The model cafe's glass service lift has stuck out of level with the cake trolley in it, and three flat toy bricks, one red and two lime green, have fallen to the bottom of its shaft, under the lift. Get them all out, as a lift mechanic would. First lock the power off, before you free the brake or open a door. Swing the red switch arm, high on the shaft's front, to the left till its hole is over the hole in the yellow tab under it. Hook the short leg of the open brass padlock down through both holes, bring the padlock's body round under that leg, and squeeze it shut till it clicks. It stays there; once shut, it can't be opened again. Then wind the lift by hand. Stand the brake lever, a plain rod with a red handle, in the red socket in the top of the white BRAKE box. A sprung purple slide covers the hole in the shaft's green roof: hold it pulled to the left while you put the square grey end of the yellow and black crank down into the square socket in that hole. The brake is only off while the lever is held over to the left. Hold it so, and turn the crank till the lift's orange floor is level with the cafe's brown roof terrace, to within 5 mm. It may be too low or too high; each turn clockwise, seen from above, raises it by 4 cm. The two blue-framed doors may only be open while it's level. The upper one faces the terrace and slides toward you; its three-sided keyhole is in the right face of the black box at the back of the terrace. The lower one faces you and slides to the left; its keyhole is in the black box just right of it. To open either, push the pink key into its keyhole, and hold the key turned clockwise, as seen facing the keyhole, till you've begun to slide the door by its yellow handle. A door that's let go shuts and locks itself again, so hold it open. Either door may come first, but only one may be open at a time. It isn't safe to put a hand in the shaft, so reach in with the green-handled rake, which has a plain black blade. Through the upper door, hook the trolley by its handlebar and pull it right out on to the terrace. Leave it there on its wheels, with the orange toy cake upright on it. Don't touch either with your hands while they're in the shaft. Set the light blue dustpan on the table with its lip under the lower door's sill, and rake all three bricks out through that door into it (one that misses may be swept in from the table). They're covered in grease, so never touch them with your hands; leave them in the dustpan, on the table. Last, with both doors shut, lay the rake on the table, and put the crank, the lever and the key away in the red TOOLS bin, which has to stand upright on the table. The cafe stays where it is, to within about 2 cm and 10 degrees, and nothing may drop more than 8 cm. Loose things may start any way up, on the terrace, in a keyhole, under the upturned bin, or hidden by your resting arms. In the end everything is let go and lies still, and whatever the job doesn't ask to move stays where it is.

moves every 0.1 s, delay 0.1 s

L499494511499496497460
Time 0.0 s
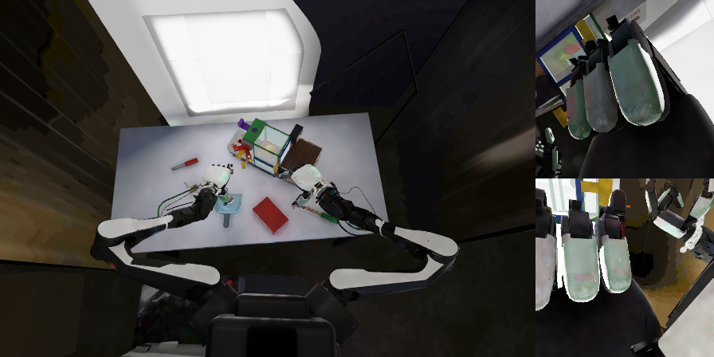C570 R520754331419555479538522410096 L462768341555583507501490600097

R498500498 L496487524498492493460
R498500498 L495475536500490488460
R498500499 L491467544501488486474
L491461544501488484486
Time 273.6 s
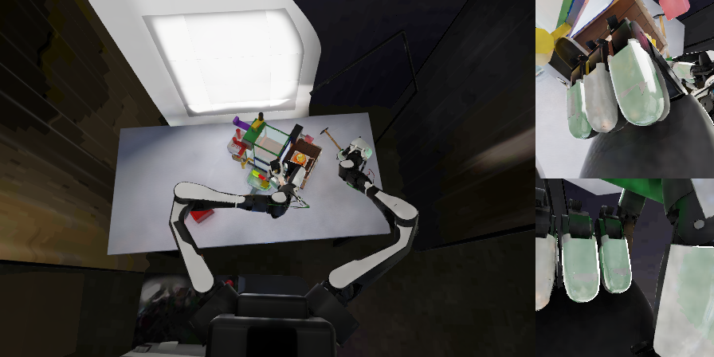C570 R585783384450557565421500439018 L509753353447569550582526552029

R497532500 L503494496500499500505
R498527497 L508488492500499500505
R499516497499500499525 L511484490500500500505
R501509498500500499525 L514483490500501500505
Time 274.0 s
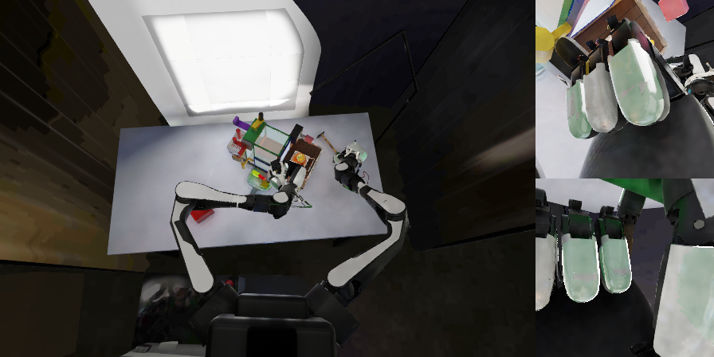C570 R583792385449558564421499438018 L509751352445568548580526553029

R502503500500501499517 L510490492500501500505
R503503499499500499512 L506496496500501500505
R501502500500500500508 L501499498
R502501500500501500506
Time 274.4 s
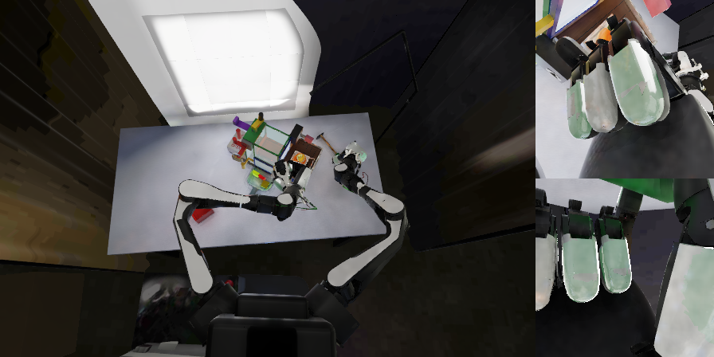C570 R584793385450558564421500438031 L512747349446568549581526553029

R502501499500501499506
R503495498500500499505
R504490497500500500505
R505487497500501500505
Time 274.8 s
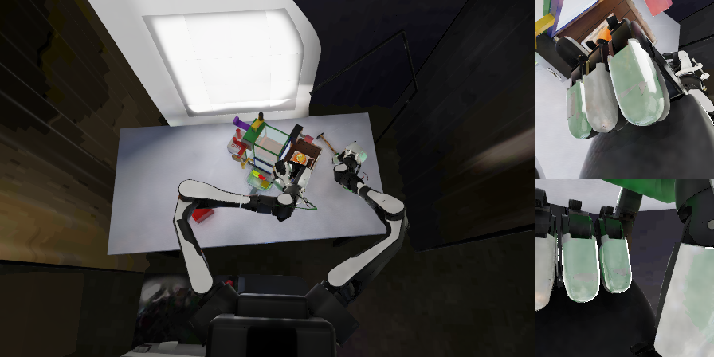C570 R583793384450558564421500438032 L512747349446568549581526553029

R506490499500501500505
R505491500501501500505
R505491499
R504491498
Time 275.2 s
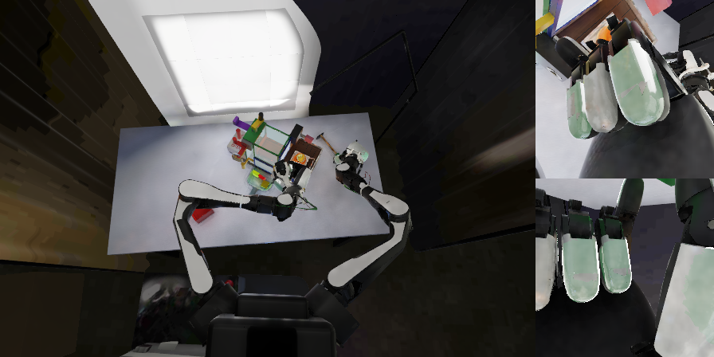C570 R584790383450558564421500438033 L512747349446568549581526552029

R505491498
R505491498
R505492499
R504495500
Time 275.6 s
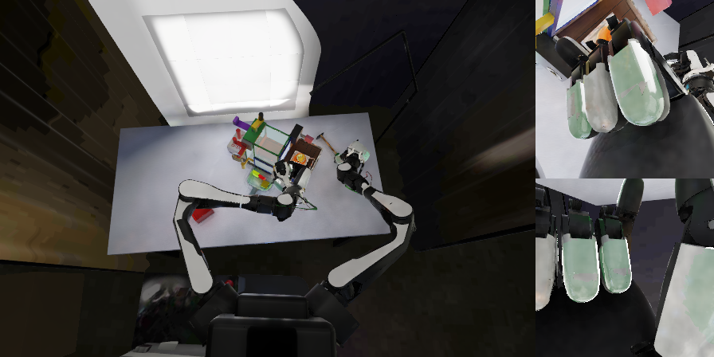C570 R585787383449558564422500438033 L512747349446568549581526552029

R503498500
R502500499
hold
hold
R502500500
R502500500
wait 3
R499488500 L503492501502502498500
R496476500500499500500 L505484501503504496500
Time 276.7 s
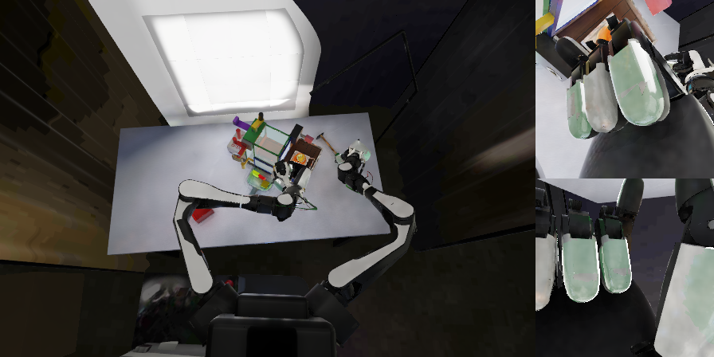C570 R585786382450559564421500438033 L513747349446569549581526552030

R489466502501496500500 L500481506505507494514
R484461504502495500500 L495481511506509493514
R482464504502495501500 L490485512506508494512
R481464503502495502500 L487487514506508494509
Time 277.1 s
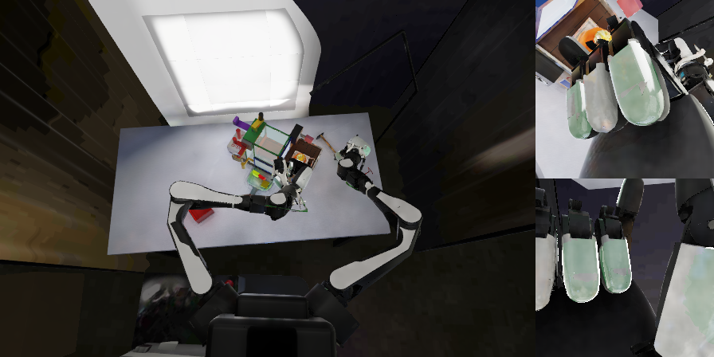C570 R581776382448561560425501434033 L514740351458569559588517544036

R481463501502494502500 L486488515506510495507
R482464500502494502500 L486490514505509496506
R480464499502494502500 L485492514505508496505
R477464498502494501500 L486493514505509496505
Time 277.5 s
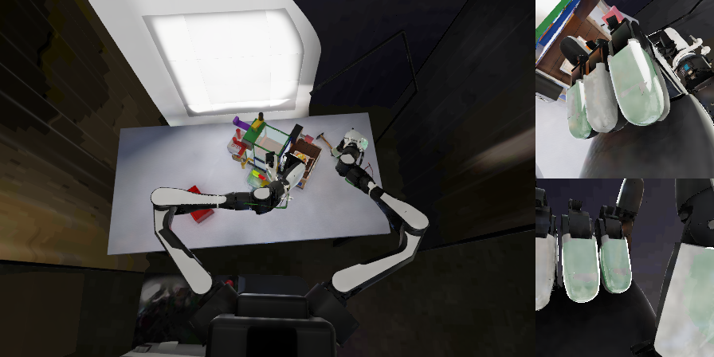C570 R574764382443562555431501427033 L511735356471566569594507533039

R477467499503494502500 L486495513504508496505
R473469498503493502500 L484498513504508497505
R471470496502492502500 L484499513505508497505
R471472495502492502500 L485500512504507497505
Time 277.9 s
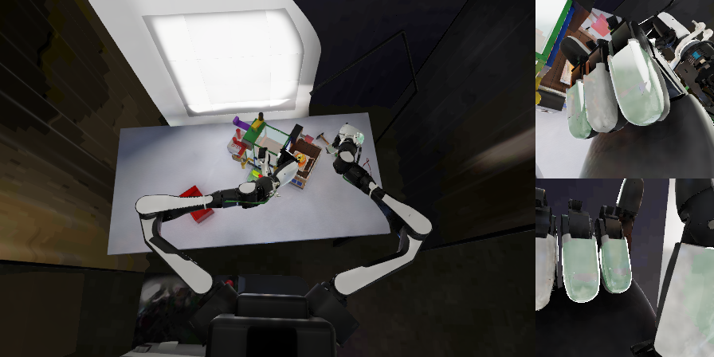C570 R566754380439561550438502421033 L508733360485563577598500519039

R470472495502491502500 L483500513505507498505
R470472494502491501500 L483499512505508498505
R472474495503492501500 L484499511504507498505
R472487501502494501500 L480497513504508498505
